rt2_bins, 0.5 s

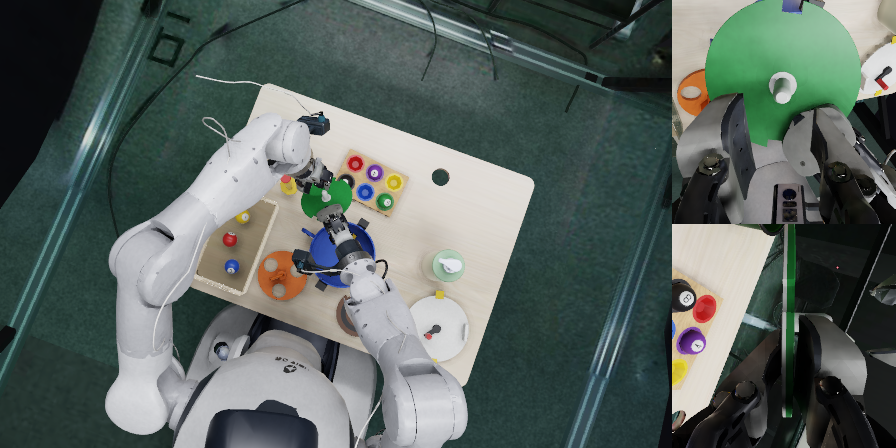R 456 49 246, 61 62 -50, 36 35 87, 6. L 501 84 283, -8 -34 -94, 13 -93 33, 34. Camera 334 -13 1535, 8 3 -100, 34 -94 0

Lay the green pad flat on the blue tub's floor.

0 128 128 128 128 128 128 255 123 121 111 128 128 128 184
